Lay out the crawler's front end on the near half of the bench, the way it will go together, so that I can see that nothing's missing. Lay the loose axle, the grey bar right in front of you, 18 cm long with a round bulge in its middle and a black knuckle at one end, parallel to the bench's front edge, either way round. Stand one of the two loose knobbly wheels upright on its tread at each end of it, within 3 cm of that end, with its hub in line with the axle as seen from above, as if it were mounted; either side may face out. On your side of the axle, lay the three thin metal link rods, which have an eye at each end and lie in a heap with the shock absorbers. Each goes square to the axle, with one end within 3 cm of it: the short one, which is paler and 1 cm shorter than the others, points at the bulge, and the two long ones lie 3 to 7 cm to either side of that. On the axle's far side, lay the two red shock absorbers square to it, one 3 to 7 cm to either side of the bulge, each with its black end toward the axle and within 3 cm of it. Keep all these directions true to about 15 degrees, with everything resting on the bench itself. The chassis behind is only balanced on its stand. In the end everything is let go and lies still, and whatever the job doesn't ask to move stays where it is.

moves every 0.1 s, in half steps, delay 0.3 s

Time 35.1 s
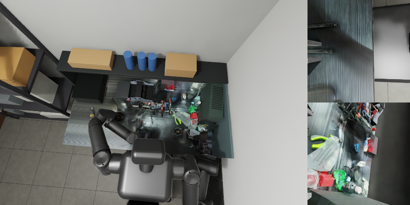C571 R580787293483558580598503518107e563755170 L486829278501599511401499511019e413742301

hold
hold
hold
hold
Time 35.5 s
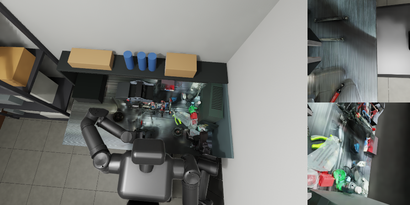C571 R580787293483558580598503518107e563755170 L479820279501599512401500511019e404735300

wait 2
L500500498496492496500e489504493
L496504500489468491500e466518470
L484512505483440485500e438532442
L459522513481418485500e418536417
L423530519484406493500e411528400
L391534519486406501500e415512393
L373534512490416507500e425494399
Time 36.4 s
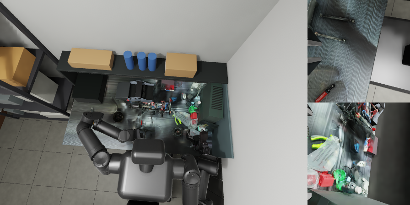C571 R580787293483558580598503518107e563755170 L476822281506600504402507479019e394738291

L376526508497434512500e445484419
L416514499499460510500e469488450
L468504496500484504500e489496481
L496500498
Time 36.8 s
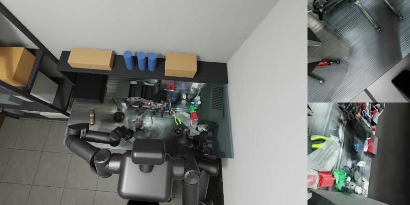C571 R580787293483558580598503518107e563755170 L453828285503600500434502425019e379740272

hold
hold
hold
hold
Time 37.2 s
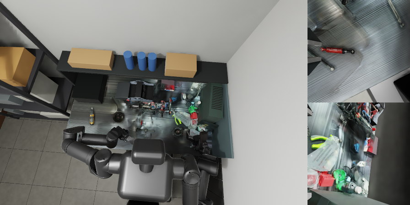C571 R580787293483558580598503518107e563755170 L446829284500600500444500417019e375738267

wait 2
L512516493500508500500
L525532484500514500500
L521540483498512500500
L515538487498510500500
L504530494
L500524498
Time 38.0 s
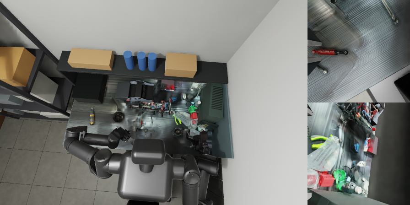C571 R580787293483558580598503518107e563755170 L449832283500600501440501420019e377741268

L496516500
L498510498
L498506498500500502481
L498502500500500502481
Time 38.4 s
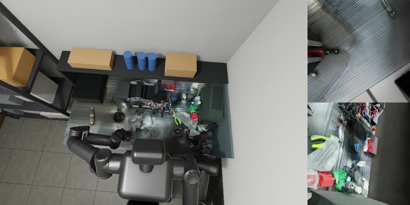C571 R580787293483558580598503518107e563755170 L451838282501600500437501423019e380744270

L498502500498498500490
L498502500498498500490
L496502500500500502490
L496462500
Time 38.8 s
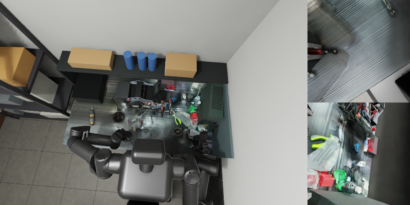C571 R580787293483558580598503518107e563755170 L451839282500600500437500423011e380744270

L496422500
L527404520
L554406537
L544444531502548496490
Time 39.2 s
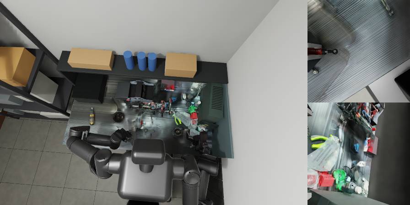C571 R580787293483558580598503518107e563755170 L451834281499600499437499423011e380743271

L515482515502594496490
L489500509502610502490
L489500511502616502490
L489500513504620502490
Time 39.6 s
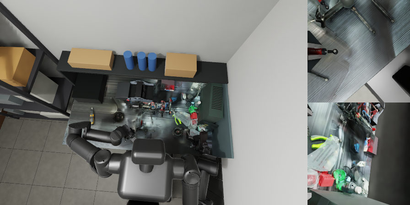C571 R580787293483558580598503518107e563755170 L459820284501600499427500432011e381740275

L489500515504622502490
L491500513502622502490
L493498514502618502490
L495498514504564502490
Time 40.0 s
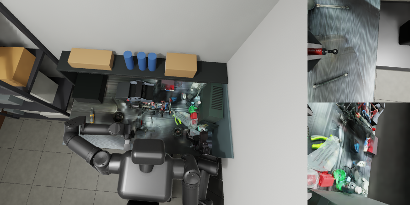C571 R580787293483558580598503518107e563755170 L458820284501600499401501512011e380731280

L497498512502514502490
hold
hold
hold
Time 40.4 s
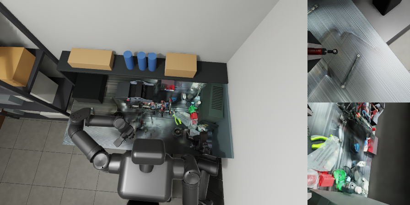C571 R580787293483558580598503518107e563755170 L458820285501600500427500568011e388727291

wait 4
L521504515500492500490
L542508527500482500490
L550510535502480500490
L548510533502480502490
L548508533500480502490
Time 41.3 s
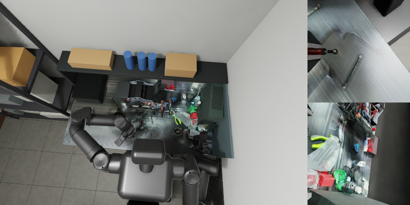C571 R580787293483558580598503518107e563755170 L460820287500600499424501565011e390727292

L548508533500480500490
L548510535502480500490
L548510533500480500490
L548510533500480500490
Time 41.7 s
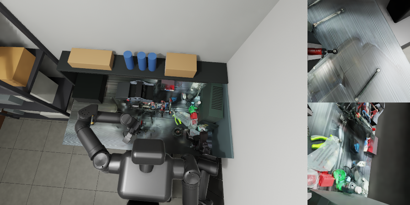C571 R580787293483558580598503518107e563755170 L471822294500600500415500553011e398730298

L548510535502480500490
L550510533500482500490
L550508533500480500490
L548508535502480500490
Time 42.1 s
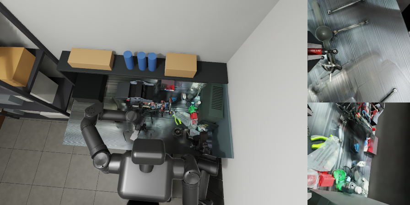C571 R580787293483558580598503518107e563755170 L481824301500600500408500540011e406733302

L548510533500480500490
L548510533500480502490
L548510533500480502490
L546512529500482500490
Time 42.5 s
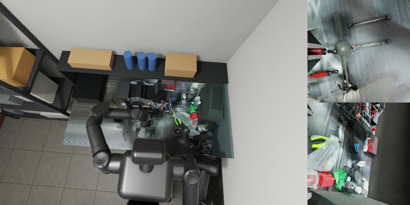C571 R580787293483558580598503518107e563755170 L491825308500600500403500526011e415736304

L542514527500482500490
L522534507500488500490
L505550490
L495550482
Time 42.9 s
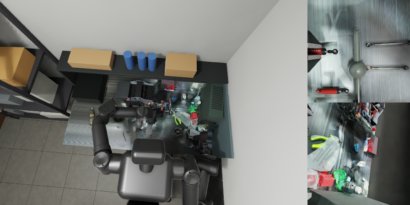C571 R580787293483558580598503518107e563755170 L500827314500600500401500514011e423739306

L497540484
L497528490
L497520492
L498510498500500500514
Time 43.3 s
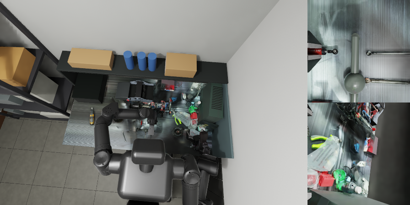C571 R580787293483558580598503518107e563755170 L503835314500600500400500509011e427743305

L500504498500500500511
L500502500500500500508
hold
hold
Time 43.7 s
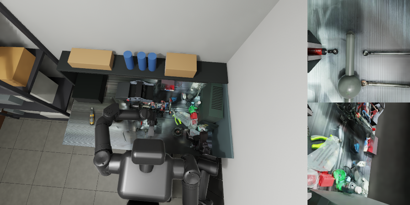C571 R580787293483558580598503518107e563755170 L503839313500600500400500509016e428745304

hold
L498462498
L500422500
L472402494502500500495
L441404482502500500495
L457446487
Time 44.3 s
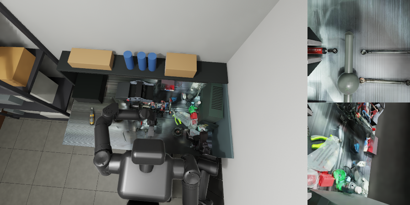C571 R580787293483558580598503518107e563755170 L502837312500600499400500509020e427744304

L490482499
L500498498
hold
hold
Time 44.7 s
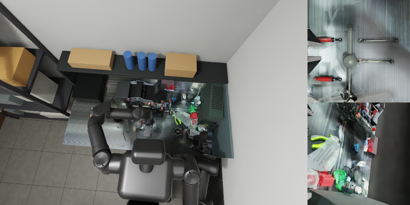C571 R580787293483558580598503518107e563755170 L495820310500600500400500509016e415737304

L484502501e490494499
L446510506502496506500e466482494
L396518509507490510500e437468484
L358522501507486512500e412454472
L335520487505482512500e399446456
L333514467503478510500e394444441
